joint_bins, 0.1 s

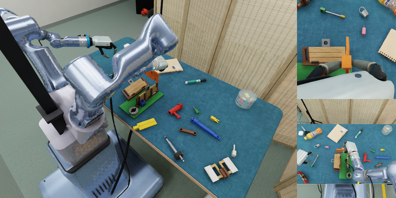R joints 93 -82 6 -100 10 66 -10, 463 18 185, 1 65 -76, 100 -1 0, 17, tips -6 77 132, -4 118 139, -12 86 85, -30 85 81, -49 91 78. L joints -1 -67 -46 -101 111 28 0, 382 280 185, 16 -33 -93, 92 -30 26, 31, tips -8 68 135, -6 122 142, 5 86 86, 23 87 81, 41 93 79. Camera -130 -521 780, 49 47 -73, 68 -73 0

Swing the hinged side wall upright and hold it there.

128 128 128 128 128 128 128 0 128 128 128 128 128 128 128 128 128 128 128 128 128 128 128 128 128 128 128 128 128 128 89 128 128 128 128 128 128 128 128 128 128 128 128 128 128 128
